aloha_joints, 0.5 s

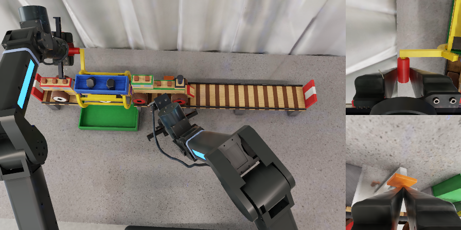R joints 35 135 68 15 5 6, 419 29 42, 54 28 -79, -46 89 0, 0. L joints 8 148 130 -42 6 -80, 610 323 160, 49 -3 -87, -87 4 -49, 20. Camera 150 3 845, 33 1 -94, -1 -100 -1
[0.147, 2.583, 2.273, -0.738, 0.097, -1.397, 0.24, 0.613, 2.363, 1.192, 0.263, 0.080, 0.107, 0.00]

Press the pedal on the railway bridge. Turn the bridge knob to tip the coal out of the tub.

[0.151, 2.569, 2.262, -0.746, 0.104, -1.390, 0.00, 0.611, 2.366, 1.194, 0.239, 0.076, 0.106, 0.00]
